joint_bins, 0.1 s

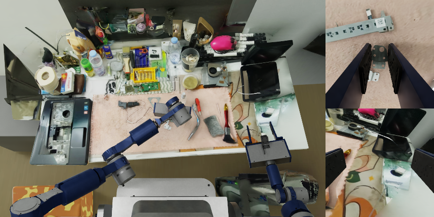R joints -138 69 120 -145 34 34 -14, 386 -395 137, 93 1 -37, 11 -96 26, 86. L joints -127 -130 133 -40 3 86 -48, 469 -30 31, 14 -4 -99, -14 -99 2, 21. Camera 57 19 1264, 35 0 -94, 0 -100 0

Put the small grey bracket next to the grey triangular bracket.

128 128 128 128 128 128 128 255 126 133 121 126 128 123 147 48
